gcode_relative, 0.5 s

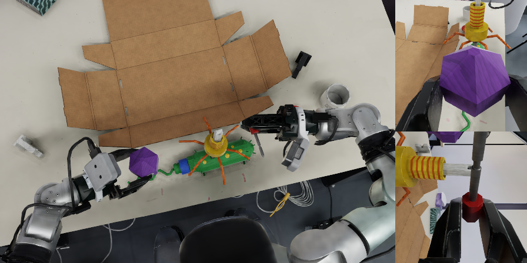R 266 -103 219, 21 98 0, 1 0 100, 14. L 244 108 186, 23 -90 -37, -97 -24 1, 52. Camera 76 37 933, 27 -6 -96, -23 -97 0

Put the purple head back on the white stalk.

T1 G91 G1 X0.0 Y0.0 Z0.0 A0.0 B0.0 C0.0 S0.0
T2 G91 G1 X14.4 Y-88.6 Z82.1 A0.5 B0.6 C-8.1 S11.4
